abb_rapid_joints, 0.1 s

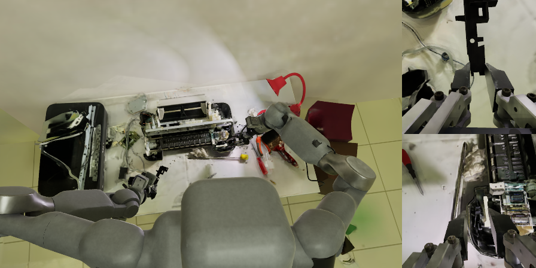R joints -18 49 -37 71 10 -2 -61, 442 -97 102, -10 57 -82, 98 18 0, 26. L joints -3 -21 101 -120 -73 5 -33, 265 232 95, 40 -21 -89, -49 -87 -1, 17. Camera 16 54 1423, 34 -2 -94, -2 -100 1
T_ROB_R: MoveAbsJ [-18.3,48.9,-37.1,71.2,9.7,-2.1,-60.7], vmax, fine, tool0;
T_ROB_R: g_MoveTo 26.2;
T_ROB_L: MoveAbsJ [-2.9,-20.9,101.3,-119.5,-73.5,4.9,-33.3], vmax, fine, tool0;
T_ROB_L: g_MoveTo 17.1;

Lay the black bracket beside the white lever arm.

T_ROB_R: MoveAbsJ [-18.0,48.7,-37.6,73.5,8.8,-3.2,-60.6], vmax, fine, tool0;
T_ROB_R: g_MoveTo 31.4;
T_ROB_L: MoveAbsJ [-3.6,-25.5,99.7,-118.9,-74.9,6.8,-33.9], vmax, fine, tool0;
T_ROB_L: g_MoveTo 0.0;
